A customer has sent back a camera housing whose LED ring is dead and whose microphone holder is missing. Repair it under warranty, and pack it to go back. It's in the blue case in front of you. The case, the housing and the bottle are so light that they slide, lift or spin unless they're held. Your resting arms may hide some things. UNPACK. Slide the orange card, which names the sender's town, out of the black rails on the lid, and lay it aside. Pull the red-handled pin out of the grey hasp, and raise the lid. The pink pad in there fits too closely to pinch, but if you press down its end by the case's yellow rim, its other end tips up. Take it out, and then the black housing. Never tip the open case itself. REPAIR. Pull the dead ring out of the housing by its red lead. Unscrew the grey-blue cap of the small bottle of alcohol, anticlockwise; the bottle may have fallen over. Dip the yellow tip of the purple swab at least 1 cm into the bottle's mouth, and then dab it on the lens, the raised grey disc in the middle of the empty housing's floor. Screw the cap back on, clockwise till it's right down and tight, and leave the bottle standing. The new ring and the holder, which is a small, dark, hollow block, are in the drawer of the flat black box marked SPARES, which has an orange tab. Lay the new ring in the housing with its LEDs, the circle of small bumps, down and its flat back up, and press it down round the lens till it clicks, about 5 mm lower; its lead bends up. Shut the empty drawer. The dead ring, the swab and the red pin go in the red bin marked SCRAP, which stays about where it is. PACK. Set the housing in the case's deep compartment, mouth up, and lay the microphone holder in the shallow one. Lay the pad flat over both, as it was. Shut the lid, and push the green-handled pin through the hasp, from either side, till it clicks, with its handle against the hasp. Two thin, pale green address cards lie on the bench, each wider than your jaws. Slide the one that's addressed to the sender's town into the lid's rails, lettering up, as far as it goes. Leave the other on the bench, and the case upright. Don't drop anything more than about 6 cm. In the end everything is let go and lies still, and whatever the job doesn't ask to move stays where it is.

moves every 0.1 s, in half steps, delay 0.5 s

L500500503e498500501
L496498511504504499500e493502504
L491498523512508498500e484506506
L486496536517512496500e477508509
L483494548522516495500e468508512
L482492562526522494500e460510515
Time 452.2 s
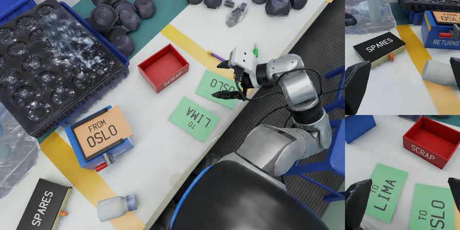C573 R528631315422560516525506597083e583623276 L449633205452526584586494551082e509641179

L483490575529526491500e453510519
L483488588529532488500e446508523
L488484600528536484500e440504525
L494482607527540482500e435502529
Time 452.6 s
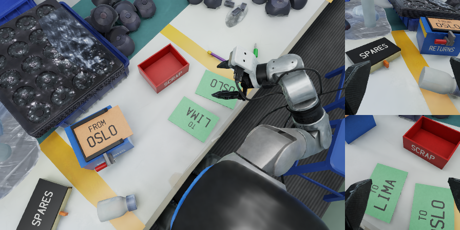C573 R528631315422560516525506597083e583623276 L447632209456519588588489546082e506642180

L502480614523544481500e432498534
L510478620517548480500e429492537
L518478624510550481500e427486541
L530482624504552480500e427478544
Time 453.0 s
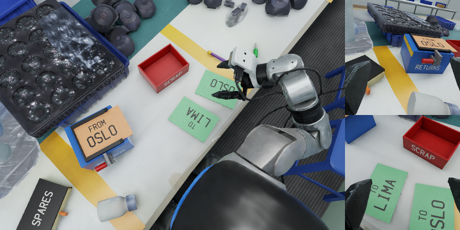C573 R528631315422560516525506597083e583623276 L443630223471504596593478529082e497644184

L540486621496550483500e430472547
L546490616487550485500e431464545
L551496606478546487500e432456547
L552506595471542491500e437450546
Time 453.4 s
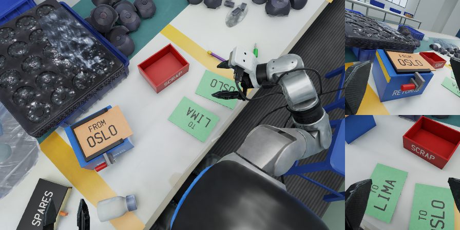C573 R528631315422560516525506597083e583623276 L443625246500491600593464497082e484643192

L550516584465538493500e444446545
L541522570459532498500e447438543
L532530557454524502500e453434540
L519534541453516506500e460432536
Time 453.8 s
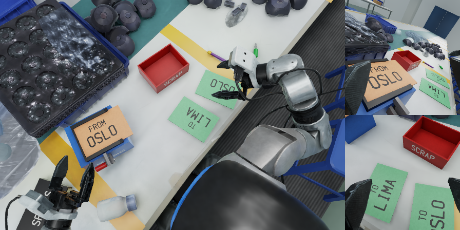C573 R528631315422560516525506597083e583623276 L449623264525493597586456474082e473638199

L505536527451508510500e465432533
L489534518452502515500e471428530
L475530505453496516500e477428525
L462524495456490519500e481430521
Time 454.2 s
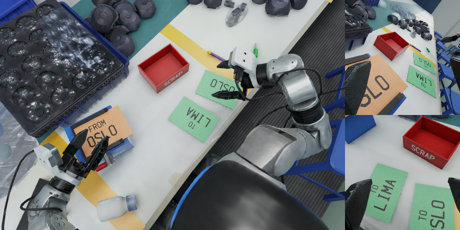C573 R528631315422560516525506597083e583623276 L456626279546513588578447467082e462629207

L450518487459484519500e487432516
L442508481464482520500e490436513
L438500477469478519500e495440510
L435492473473478520500e498444507
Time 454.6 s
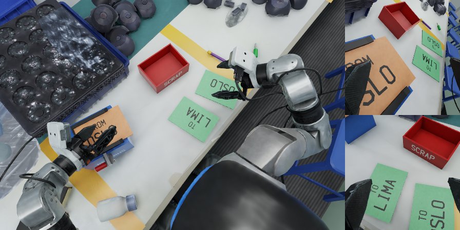C573 R528631315422560516525506597083e583623276 L457633283549541577580443480082e456617212

L438484474477478519500e500448506
L441480474481478518500e501452504
L448476476486480514500e503460503
L455474481490482513500e503466503
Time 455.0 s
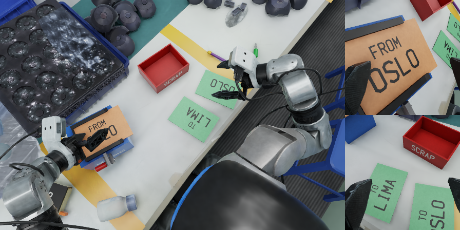C573 R528631315422560516525506597083e583623276 L449637280537565566587450500082e454606215

L464474489493486511500e503472503
L475474495499490508500e501478502
L484476500502496506500e501486502
L491478505504498505500
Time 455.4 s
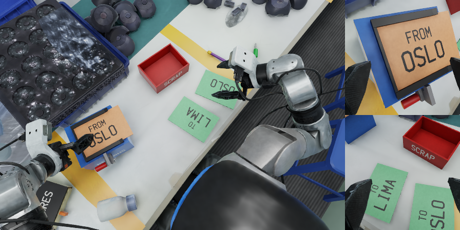C573 R528631315422560516525506597083e583623276 L440637275522578558590461518082e453598216

L491476508504498505500
L492476509505498506500
L492476509505500506500
L492474509507500505500
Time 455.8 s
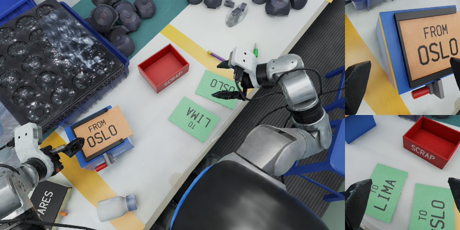C573 R528631315422560516525506597083e583623276 L435637271515582555590466527082e454595216

L494482505504500505500
L495490504
L497494503
L497496503
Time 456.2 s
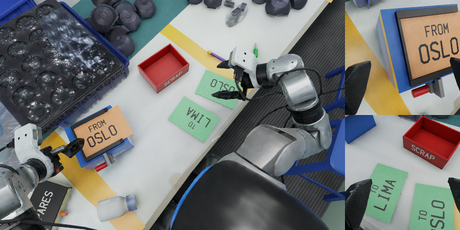C573 R528631315422560516525506597083e583623276 L435636271515582555590466528082e454595216

L498498501
hold
hold
hold
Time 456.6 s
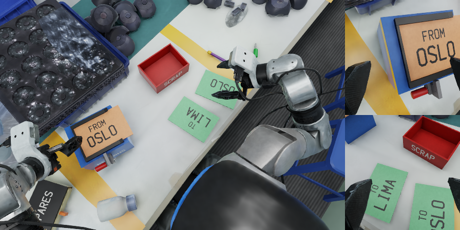C573 R528631315422560516525506597083e583623276 L434634272514582556590467527082e454594216

L500500500500500500460
L500500500500500500460
L500500500500500500460
L500500500500500500460
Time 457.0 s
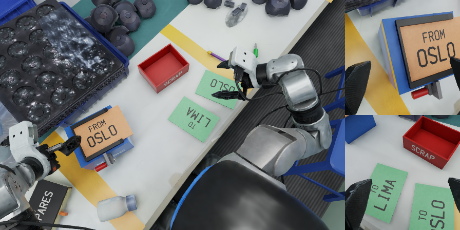C573 R528631315422560516525506597083e583623276 L434634272513582556590467527082e454594216

L500500500500500500465
L500500500500500500482
hold
hold
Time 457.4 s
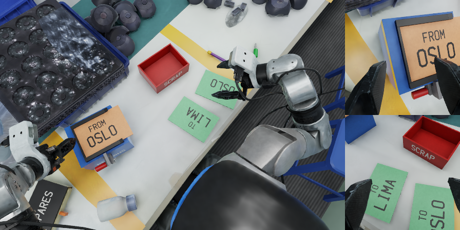C573 R528631315422560516525506597083e583623276 L434634272513582556590467527036e454594216

hold
L500512500
L502524499
L502532499
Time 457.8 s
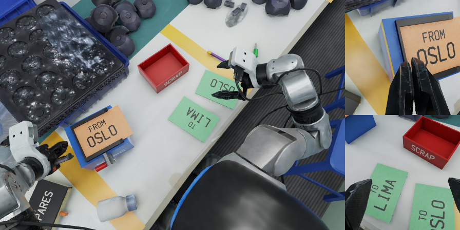C573 R528631315422560516525506597083e583623276 L434634272513582556590467527000e454594216

L504530502
L501524502
L503524500
L504524502
L504522502
L503520500
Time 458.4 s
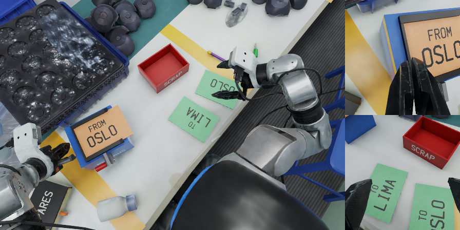C573 R528631315422560516525506597083e583623276 L434638272512582556591468528000e453596215

L506518500
L506516500
L504516502
L504514502
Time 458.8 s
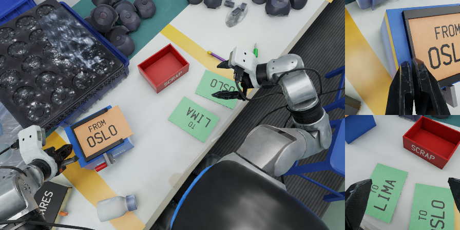C573 R528631315422560516525506597083e583623276 L434642272512582556591468528000e453599215

L503514500
L503512500
L504512499
L505514496
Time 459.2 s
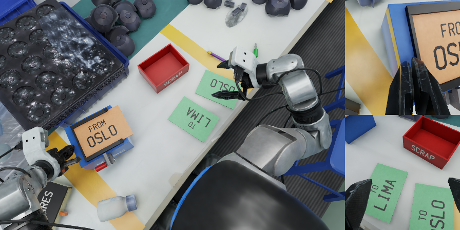C573 R528631315422560516525506597083e583623276 L434645272512582556591468528000e453600214

L503516495
L503514495
L504518492
L505520490
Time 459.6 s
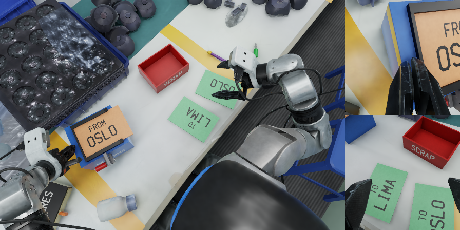C573 R528631315422560516525506597083e583623276 L434646272512582556591468527000e453601214

L507524489
L507526486
L507526486
L507526489495500497500
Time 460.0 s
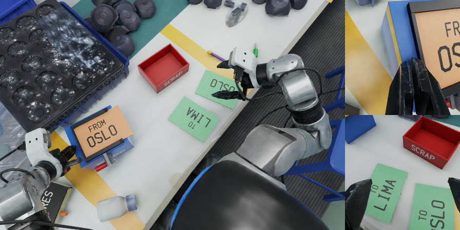C573 R528631315422560516525506597083e583623276 L434647272512581557591468526000e453602214

L505524488495500497500
L507526486493500495500
L508526488493498495500
L507526486492498496500
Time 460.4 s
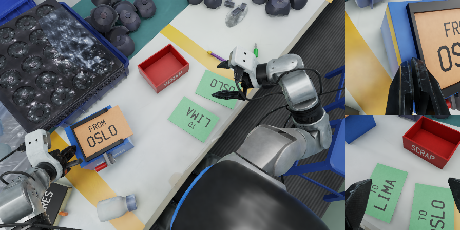C573 R528631315422560516525506597083e583623276 L434647272512580559591468525000e453603213

L508524488493498495500
L507526486492498496500
L507526486493498495500
L507526486492500496500
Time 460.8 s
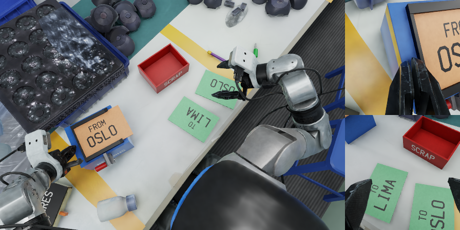C573 R528631315422560516525506597083e583623276 L434647272512579560591468525000e453603212

L507524486492500496500
L507526486492498496500
L507526486490498495500
R500500503e498500501 L507524486493498495500
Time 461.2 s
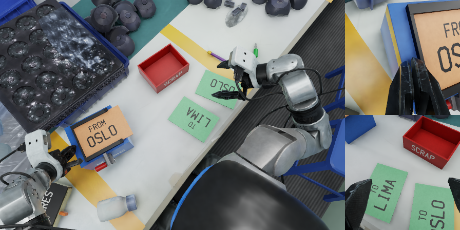C573 R528631315422560516525506597083e583623276 L434647272512579560591468525000e453603212

R499500514506502500500e497502503 L507526486492498496500
R496502532513506500500e495504507 L508524488493500495500
R493502551520510499500e491508511 L507526486490498495500
R492502565526512499500e487510516 L507526486490498495500
R489504577531514500500e484512519 L507526486492498496500
R489504588537516497500e483512520 L507524486492500496500
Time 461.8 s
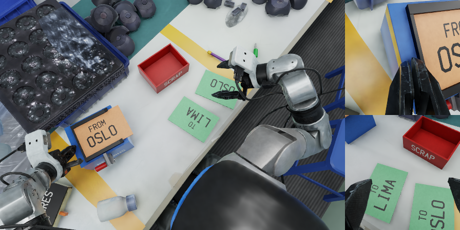C573 R528631315422560517525506597083e583623276 L434647272512579560591468525000e453603212

R484502595543516495500e478512524 L507524486492500496500
R479498599549516493500e475512526 L507526486490498495500
R475494600553516492500e472512529 L507526486490498495500
R467490597558514490500e471512530 L507524486492498496500
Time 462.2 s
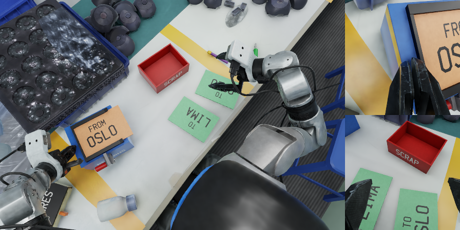C573 R527632324423557528531495595083e581624278 L434647272512579560591468525000e453603212

R456484587563510488500e466510531 L507524486492500496500
R442478573568504487500e465510533 L507524486492500496500
R427470557571496487500e462508532 L507526486490498495500
R410464537573488488500e460506534 L507526486492498496500
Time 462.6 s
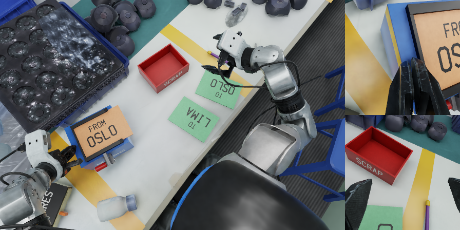C573 R524632341429549550540471587083e577627282 L434647272512579560591468525000e453603212

R394462511576480488500e459502532 L507526486492498496500
R381464483577470489500e461500531 L507524486492500496500
R370468453576460493500e459498529 L507526486490498495500
R367476424573450496500e458496528 L507526486492498494500
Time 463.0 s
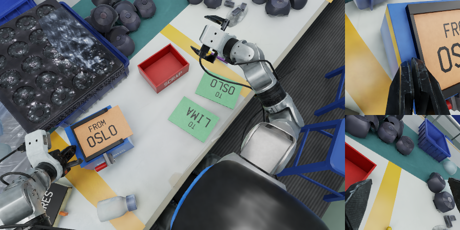C573 R515630357435529571542436564083e571629288 L434647272512579560591468525000e453603212

R368488397568442497500e458494528 L507526486492498494500
R378502375561436498500e460492527 L507524486492500496500
R395518361553430497500e460490524 L508524485492500496500
R415530354543428495500e461490522 L507526486492500496500
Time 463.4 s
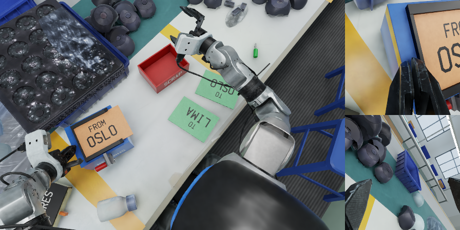C573 R499626358428505569531413539083e564629293 L434647272512579560591468525000e453603212

R438542353535426494500e464488520 L507526486492500496500
R462548359525428492500e466486519 L507526486492498496500
R483554372518432490500e467486517 L507524486492498496500
R499552388511438488500e472486516 L507524486492498496500
